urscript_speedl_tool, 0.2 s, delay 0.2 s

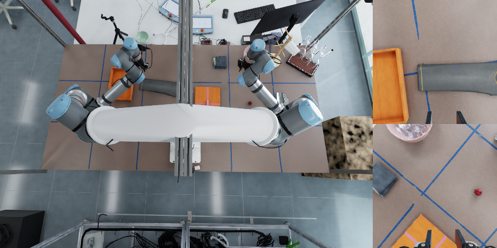R 399 1234 685, -1 100 0, 63 0 -78, 39. L -355 1274 731, 0 100 0, 99 0 -17, 40. Camera 1576, -1 97 23, 100 1 0

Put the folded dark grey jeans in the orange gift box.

speedl(in_tool([0.000, 0.000, 0.000, 0.00, 0.00, 0.00]), a=5) # right
rq_move(139) # right
speedl(in_tool([-0.006, -0.073, 0.209, 0.00, 0.00, -0.03]), a=5) # left
rq_move(141) # left
